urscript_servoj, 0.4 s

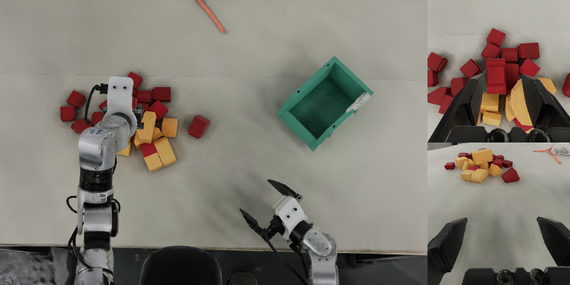R joints 3 -31 -6 -17 22 13 47, 253 -126 56, 63 71 -30, 74 -67 -4, 82. L joints -75 24 4 29 -35 84 22, 434 154 101, 60 -1 -80, -4 -100 -1, 41. Camera 45 -40 1227, 27 1 -96, 3 -100 0
servoj([0.0604, -0.5459, -0.1084, -0.3002, 0.3873, 0.2285, 0.8208]) # right
rq_move(0) # right
servoj([-1.3086, 0.4119, 0.0724, 0.5139, -0.6069, 1.4581, 0.3806]) # left
rq_move(127) # left

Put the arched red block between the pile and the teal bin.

servoj([-1.3059, 0.4344, 0.0732, 0.5593, -0.6029, 1.4268, 0.3700]) # left
rq_move(123) # left
